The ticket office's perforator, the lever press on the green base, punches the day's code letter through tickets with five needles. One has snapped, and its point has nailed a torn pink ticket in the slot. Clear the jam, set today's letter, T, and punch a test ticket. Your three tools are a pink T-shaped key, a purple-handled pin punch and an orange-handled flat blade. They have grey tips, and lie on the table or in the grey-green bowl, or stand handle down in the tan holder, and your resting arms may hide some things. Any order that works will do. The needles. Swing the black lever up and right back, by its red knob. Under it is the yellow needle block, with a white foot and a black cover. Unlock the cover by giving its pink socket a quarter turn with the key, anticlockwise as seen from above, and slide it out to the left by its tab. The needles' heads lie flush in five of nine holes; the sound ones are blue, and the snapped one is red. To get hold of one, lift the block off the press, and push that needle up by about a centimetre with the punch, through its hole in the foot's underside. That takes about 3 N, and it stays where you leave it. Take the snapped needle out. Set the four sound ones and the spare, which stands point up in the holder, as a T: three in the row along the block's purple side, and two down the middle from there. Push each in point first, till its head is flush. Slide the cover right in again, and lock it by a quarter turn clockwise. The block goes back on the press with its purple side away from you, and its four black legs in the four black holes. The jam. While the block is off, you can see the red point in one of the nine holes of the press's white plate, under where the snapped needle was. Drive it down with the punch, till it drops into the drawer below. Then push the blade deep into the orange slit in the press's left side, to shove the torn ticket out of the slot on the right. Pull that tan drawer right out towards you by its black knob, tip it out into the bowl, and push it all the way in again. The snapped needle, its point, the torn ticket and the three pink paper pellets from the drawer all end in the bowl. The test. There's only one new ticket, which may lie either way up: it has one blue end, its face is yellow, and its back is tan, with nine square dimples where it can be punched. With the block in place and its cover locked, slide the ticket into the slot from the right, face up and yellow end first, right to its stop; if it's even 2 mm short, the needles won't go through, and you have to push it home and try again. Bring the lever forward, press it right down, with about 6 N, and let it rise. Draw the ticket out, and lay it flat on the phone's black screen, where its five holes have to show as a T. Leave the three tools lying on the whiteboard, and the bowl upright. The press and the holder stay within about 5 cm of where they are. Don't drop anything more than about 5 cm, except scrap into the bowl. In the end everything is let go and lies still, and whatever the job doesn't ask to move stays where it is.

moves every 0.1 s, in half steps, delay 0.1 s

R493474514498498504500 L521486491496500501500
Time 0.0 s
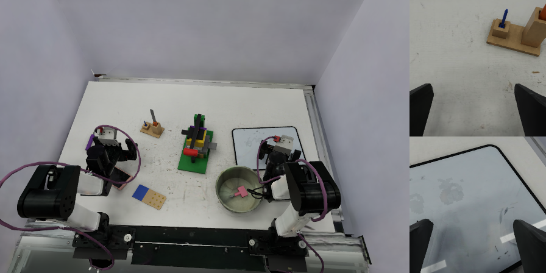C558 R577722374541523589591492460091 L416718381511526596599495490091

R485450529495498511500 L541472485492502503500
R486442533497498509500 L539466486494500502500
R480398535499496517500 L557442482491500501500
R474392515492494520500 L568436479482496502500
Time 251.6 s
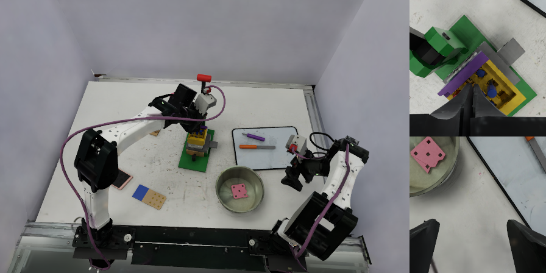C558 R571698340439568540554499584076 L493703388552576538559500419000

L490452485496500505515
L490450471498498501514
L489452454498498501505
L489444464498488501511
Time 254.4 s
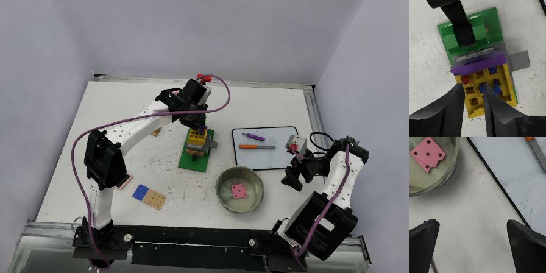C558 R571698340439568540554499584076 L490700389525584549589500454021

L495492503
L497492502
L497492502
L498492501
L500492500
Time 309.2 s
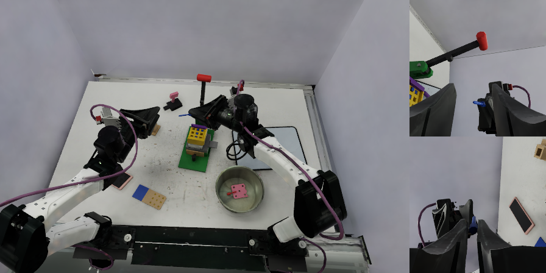C558 R488665379425523563530595501008 L455666381535503593523403494040

R495564518492500433492 L473516542521548551500
R493560512495498434492 L469498544526548547500
R496554508495498434492 L468492545529548548500
R499554510497500433492 L465498545529546548500
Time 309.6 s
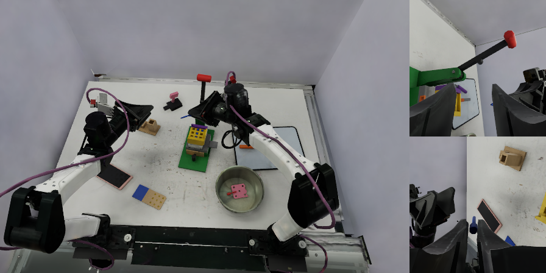C558 R488672383434543562555583501008 L447671390550508586541410485040

R499552510497500433492 L466508546527546549500
R501552509497500433492 L466518546526544550500
R504550509497500433492 L475534545521542551500
R508550509497500433492 L479546545519540550500
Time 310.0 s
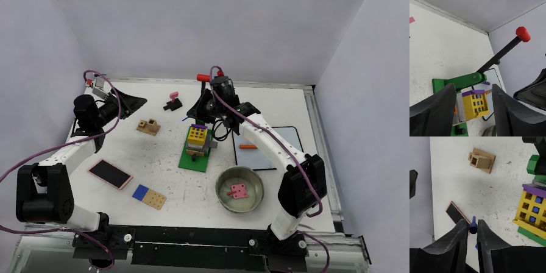C558 R486676386448560561576565501008 L440672400562509578554423466040

R510546508498500432492 L489558545517540548500
R512546507498500432492 L493568548517538548500
R512542504498500432492 L502578547516536547500
R515542505497500433492 L507582543516534547500
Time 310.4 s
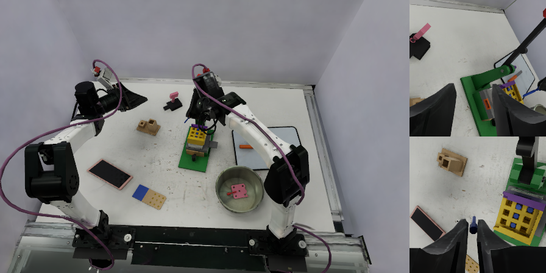C558 R486681388463570561589545503008 L439680408571516569561438452040

R519534500498502446492 L509564528511526536500
R521532498498502446492 L515562526511526536500
R521530496498502446492 L521562529511528536500
R514518500499502455492 L525550527510526529500
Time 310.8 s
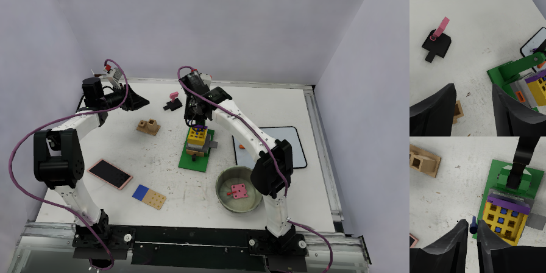C558 R486685390480577561597523503008 L439690415573525563566453442040

R515522497500500460492 L526564528509528532500
R522524493496502462492 L523574528508528533500
R521516496499502469492 L519558526507524529500
R515512497499502477492 L520566527508524531500
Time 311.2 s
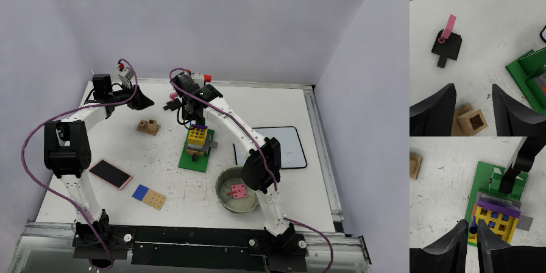C558 R487688392492579561600507503008 L442700423576533556565468431040

R517516493498500482492 L520572527509526535500
R514514493500500486492 L518558527508522531500
R510512493500500488492 L517564530506522532500
R510512493500502488492 L516566521504520531500
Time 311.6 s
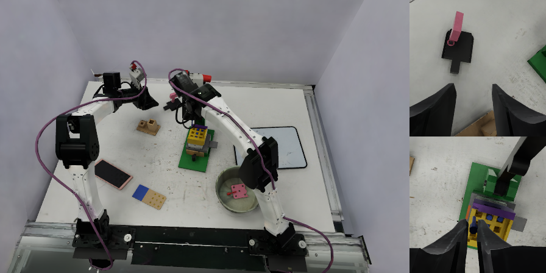C558 R488689392494580560600504504008 L445709428576541550561481423040

R508504495502502492492 L514560524505520530500
R507502496502502492492 L511548510501516523500
R507504496502502492492 L509542503499516520500
R507500496502502492492 L508536502499514517500
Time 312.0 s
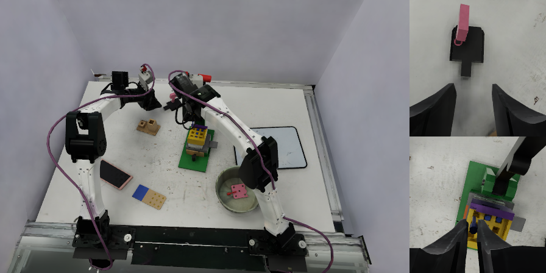C558 R488690392496580560600502504008 L447716432575548547557491418040

R503500493501502494492 L507530507501512516500
R500502493 L508532502498512516500
R500502493 L509530499497510514500
R501502494 L509526499496510512500
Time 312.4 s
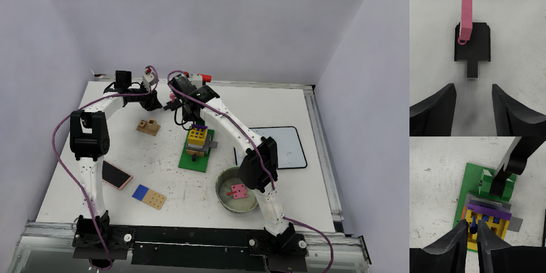C558 R488690392498579561600500503008 L447719435573551545554498416040

R503502498 L509524496497510509500
L509524499497510509500
L508524495496510508500
L507518493494508506500
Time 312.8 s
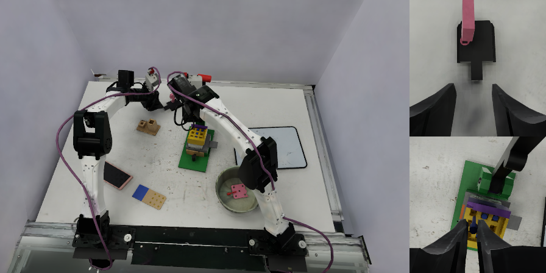C558 R489690391499579561600499503008 L447721437572553545552501415040

L507514488493506504500
L507508486493506504500
L507506488495504503500
L507504488494504502500
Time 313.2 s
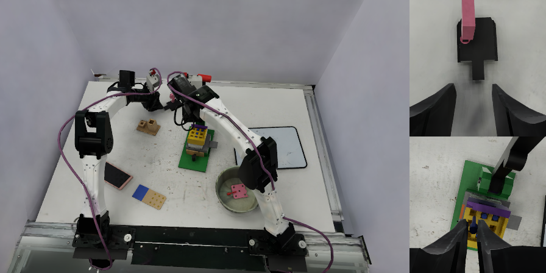C558 R489690391499580561600499503008 L447723437572554544551502414040

L507504488494504502500
L507504488494504502500
L506504491
L503506493
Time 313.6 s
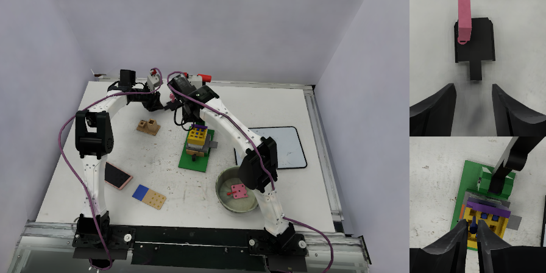C558 R489690391499580561600499503008 L448722436572555542550501413040

L501508494
L499504498
hold
hold
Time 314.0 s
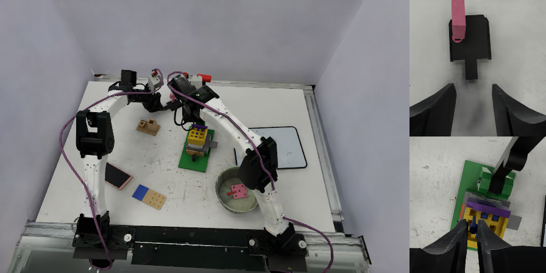C558 R489690391499580561600499503008 L448724435572556540549499413040

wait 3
R496510501
R494522502503498501492
R494534502
R497538502
R496512505505498504492
